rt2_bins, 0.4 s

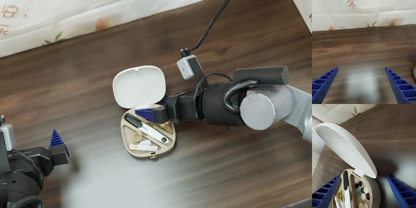R 453 -52 43, 50 67 -55, 30 -73 -62, 102. L 439 218 115, 81 -13 -57, -14 -99 2, 103. Camera 153 38 881, 34 -11 -94, -31 -95 0

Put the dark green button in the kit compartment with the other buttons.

0 116 111 137 128 128 128 0 128 128 128 128 128 128 0
